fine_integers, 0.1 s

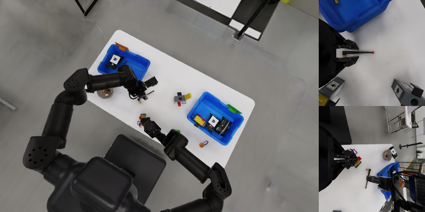R 314 59 93, 16 69 -71, 97 -22 0, 0. L 470 156 22, 10 -6 -99, -48 -88 1, 27. Camera 292 -82 1152, 15 9 -98, 52 -85 0
31378,5903,9257,-19835,-15760,-8142,0,46989,15620,2201,30037,-7703,1750,2697

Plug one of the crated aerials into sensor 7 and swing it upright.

31293,5935,8706,-19825,-15763,-8099,0,46806,15836,1414,30087,-7691,1670,2348
